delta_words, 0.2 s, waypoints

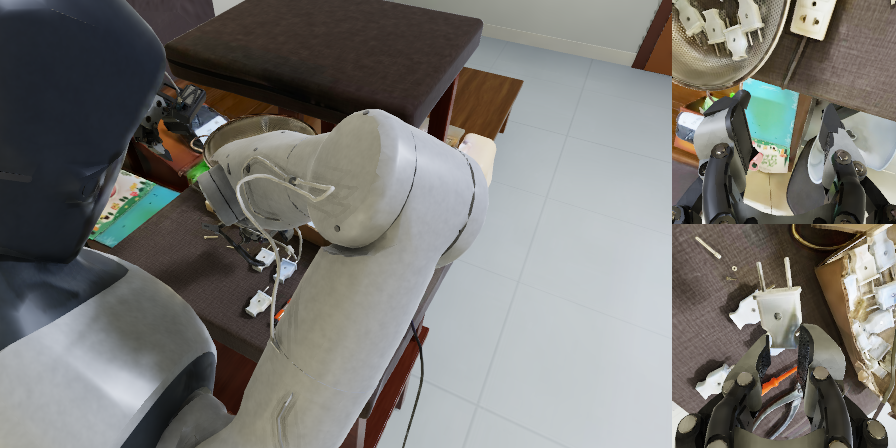R -115 625 598, 2 88 48, 83 -28 48, 22. L -320 563 783, 34 93 15, -32 26 -91, 53. Camera 714, 0 71 71, 100 0 0

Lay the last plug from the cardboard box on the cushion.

R left 20 down 7 near 9 tipnear 1 cw 8 tipleft 5 close 11 L right 0 tipaway 0 open 1
